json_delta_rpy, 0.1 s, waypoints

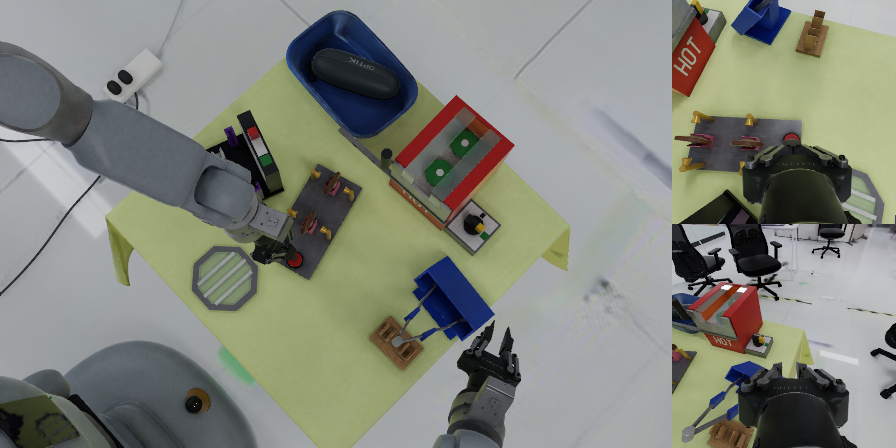R 627 -325 186, 70 26 -67, 34 -94 -1, 22. L 485 7 33, 13 -35 -93, -94 -34 0, 0. Camera 361 -228 1448, 15 16 -98, 72 -69 0

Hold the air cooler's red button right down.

{"right": {"position": {"x": -7.6, "y": -10.2, "z": 5.5}, "rotation": {"roll": -0.1, "pitch": 0.2, "yaw": 0.0}, "grip": 0.22}, "left": {"position": {"x": -1.4, "y": 0.6, "z": -0.5}, "rotation": {"roll": 0.3, "pitch": 0.2, "yaw": -0.2}}}
